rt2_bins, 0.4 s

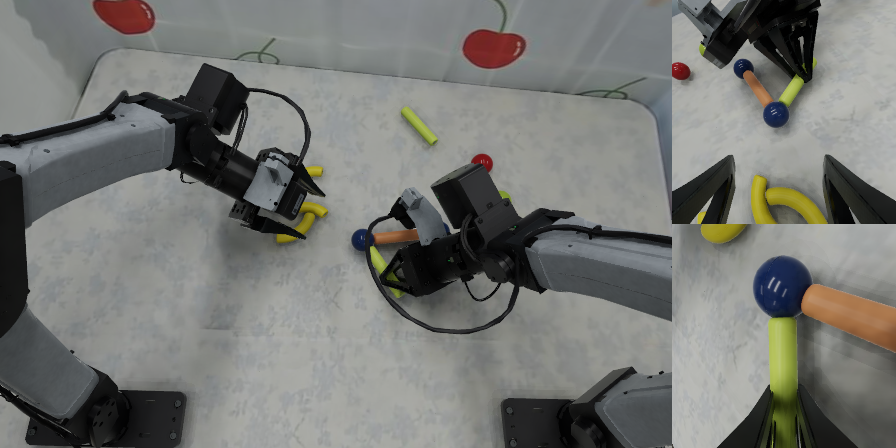R 199 -68 31, 1 63 -78, 46 -69 -56, 16. L 267 54 100, -19 -78 -60, -89 39 -23, 62. Camera -11 2 696, 40 2 -92, 2 -100 -1

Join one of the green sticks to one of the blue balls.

0 128 128 128 128 128 128 255 128 128 129 127 127 128 94
